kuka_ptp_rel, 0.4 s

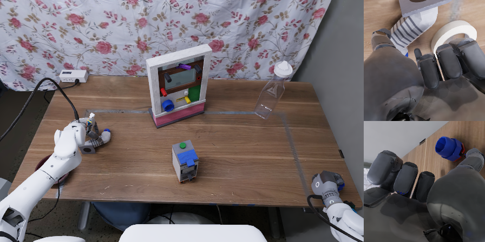R joints -119 -54 30 -111 -106 -2 13, 345 -608 53, 25 -83 -50, -96 -29 -1, 82, tips -52 -122 234, -49 -220 235, -13 -144 135, 8 -147 132, 29 -154 129. L joints 43 60 28 -103 31 37 -33, 560 392 47, -12 -1 -99, 83 54 -10, 58, tips -66 133 226, -67 202 227, -25 147 126, -5 153 128, 13 161 121. Camera -9 17 968, 59 -1 -81, 1 -100 2

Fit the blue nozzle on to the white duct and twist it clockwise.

R: GRIP(84.4)
L: PTP_REL {A1 0.35, A2 -0.83, A3 0.60, A4 1.28, A5 0.14, A6 -0.56, A7 1.47}
L: GRIP(59.7)
